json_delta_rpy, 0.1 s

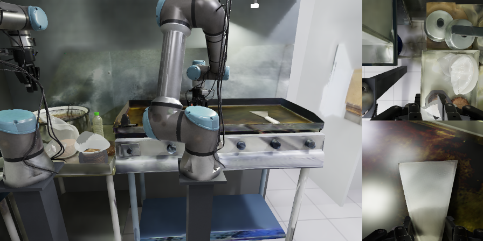R 563 -373 37, -5 -1 -100, -29 96 1, 53. L 278 399 269, 0 0 -100, 100 0 0, 29. Camera -678 -193 465, 94 -6 -35, -6 -100 0

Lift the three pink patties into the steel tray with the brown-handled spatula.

{"right": {"position": {"x": 0.3, "y": -0.2, "z": -5.2}, "rotation": {"roll": -0.1, "pitch": 0.1, "yaw": 0.0}, "grip": 0.15}}
